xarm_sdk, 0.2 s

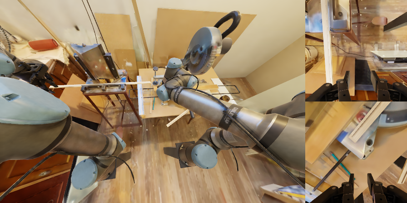R 439 -158 139, -10 5 -99, -74 -67 4, 30. L 489 596 249, -1 -6 -100, -100 0 1, 46. Camera 79 6 753, 46 -10 -88, -11 -99 6
right.set_servo_cartesian([439.3, -157.7, 138.6, 177.7, 6.3, -48.0])
right.set_gripper_position(291)
left.set_servo_cartesian([488.5, 595.8, 249.1, 179.7, -3.2, -89.9])
left.set_gripper_position(449)

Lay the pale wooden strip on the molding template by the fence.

right.set_servo_cartesian([415.4, -117.4, 124.1, 177.9, 8.8, -32.4])
right.set_gripper_position(299)
left.set_servo_cartesian([488.6, 595.8, 249.0, 179.6, -3.2, -89.9])
left.set_gripper_position(450)
